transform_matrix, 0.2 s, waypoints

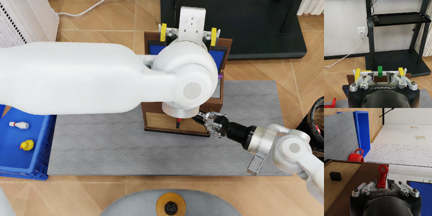R 434 -54 456, 48 85 -19, 4 19 98, 26. L 543 -38 687, 80 -10 -60, -12 -99 0, 32. Camera 84 27 1233, 43 0 -90, 0 -100 0
right matrix: -0.875 0.039 0.483 0.434 0.481 0.195 0.855 -0.054 -0.061 0.980 -0.189 0.456; gripper: 0.026
left matrix: 0.593 -0.120 0.796 0.543 -0.069 -0.993 -0.098 -0.038 0.802 0.003 -0.597 0.687; gripper: 0.032

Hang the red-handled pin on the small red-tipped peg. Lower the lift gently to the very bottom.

right matrix: -0.875 0.036 0.483 0.438 0.480 0.192 0.856 -0.044 -0.062 0.981 -0.186 0.458
left matrix: 0.597 -0.119 0.793 0.551 -0.071 -0.993 -0.096 -0.038 0.799 0.001 -0.601 0.678; gripper: 0.031
